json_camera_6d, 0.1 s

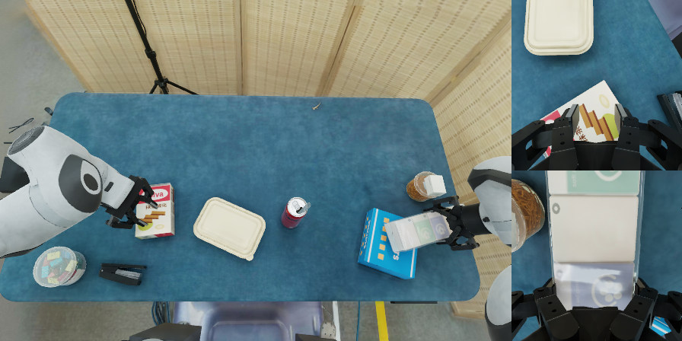R 507 160 778, -33 32 89, 23 94 -26, 73. L -289 114 721, 29 51 81, -41 83 -37, 41. Camera 840, 2 -40 -92
{"right": {"position": [0.507, 0.160, 0.778], "rotation": [0.917, -0.116, 0.382, 0.226, 0.939, -0.259], "gripper": 0.073}, "left": {"position": [-0.289, 0.114, 0.721], "rotation": [0.864, 0.224, -0.451, -0.410, 0.833, -0.372], "gripper": 0.041}}

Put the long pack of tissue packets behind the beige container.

{"right": {"position": [0.507, 0.160, 0.778], "rotation": [0.917, -0.115, 0.382, 0.226, 0.939, -0.260], "gripper": 0.032}, "left": {"position": [-0.289, 0.114, 0.720], "rotation": [0.864, 0.224, -0.451, -0.410, 0.833, -0.372], "gripper": 0.042}}
